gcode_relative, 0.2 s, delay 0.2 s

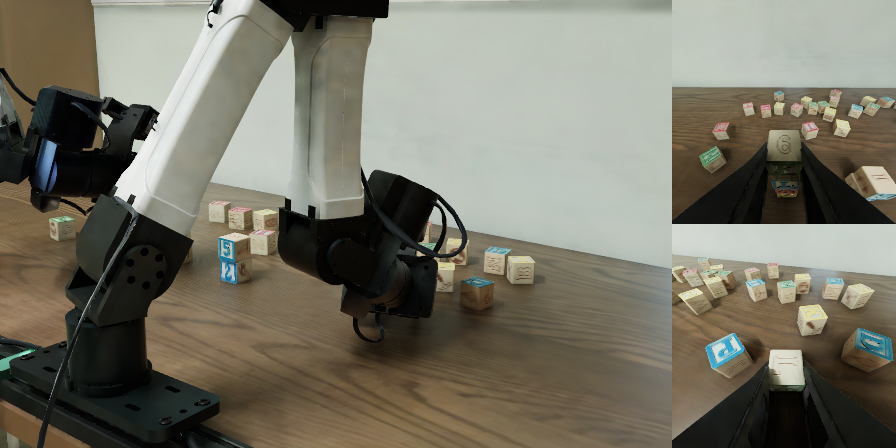R 408 -278 19, 84 33 -42, 35 -94 -1, 30. L 344 69 118, 98 0 -21, 0 -100 0, 29. Camera -368 -766 341, 77 59 -25, 61 -79 1

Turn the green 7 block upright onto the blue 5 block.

T1 G91 G1 X0.9 Y0.6 Z31.4 A-0.8 B-4.5 C1.6 S19.1
T2 G91 G1 X0.2 Y1.2 Z2.5 A-0.3 B-0.5 C0.4 S60.0
